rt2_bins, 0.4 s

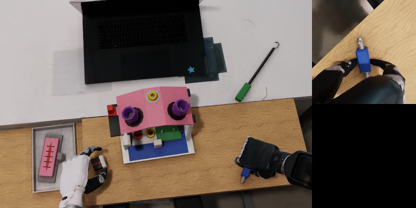R 362 -252 10, -7 1 -100, 59 81 -3, 19, tips 10 93 161, 10 138 177, -5 100 117, -19 108 113, -38 117 111. L 379 142 67, 41 -62 -67, 91 25 33, 47, tips 10 97 159, 11 165 162, 26 112 111, 34 109 111, 57 108 108. Camera 117 6 1117, 37 -1 -93, -3 -100 0

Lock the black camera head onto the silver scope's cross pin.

0 128 128 128 128 128 128 255 128 128 128 128 128 128 128 128 128 128 128 128 128 128 128 126 131 119 101 145 117 45 128 128 128 128 128 128 128 128 128 128 128 128 128 128 128
